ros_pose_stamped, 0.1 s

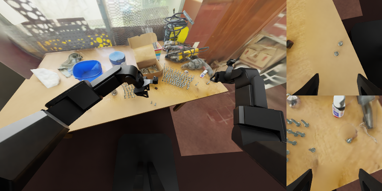R 603 -504 130, 52 -7 -85, -13 -99 0, 63. L 482 -5 144, -7 -50 -86, -99 15 0, 50. Base. Camera 217 26 568, 50 -1 -87, -1 -100 1
right_pose: {position: {x: 0.6029, y: -0.5040, z: 0.1301}, orientation: {x: 0.960, y: -0.063, z: 0.274, w: 0.016}}
right_gripper: {position: 0.0635}
left_pose: {position: {x: 0.4821, y: -0.0046, z: 0.1443}, orientation: {x: 0.628, y: -0.733, z: 0.172, w: 0.198}}
left_gripper: {position: 0.0503}
base: {forward: 0.0000, left: 0.0000, turn_left: 0.000}

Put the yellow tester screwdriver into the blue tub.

right_pose: {position: {x: 0.6031, y: -0.5040, z: 0.1304}, orientation: {x: 0.959, y: -0.063, z: 0.274, w: 0.016}}
right_gripper: {position: 0.0637}
left_pose: {position: {x: 0.4819, y: -0.0048, z: 0.1445}, orientation: {x: 0.628, y: -0.733, z: 0.172, w: 0.198}}
left_gripper: {position: 0.0498}
base: {forward: 0.0096, left: 0.0018, turn_left: -0.004}
